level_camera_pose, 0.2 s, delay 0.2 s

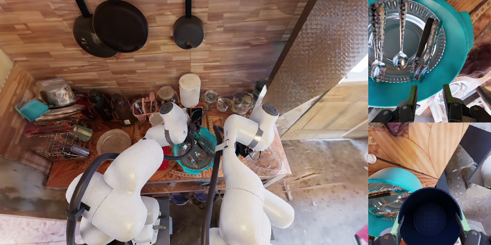R 241 941 369, -20 98 -8, 45 2 -89, 73. L 48 981 459, 41 91 2, 54 -26 80, 42. Camera 1210, -2 87 49, 100 2 0
R560735342480598492545502411073 L512745365541591502554474580042

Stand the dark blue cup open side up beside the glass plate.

R576740345488599496559504419034 L519749365525597499564483575027
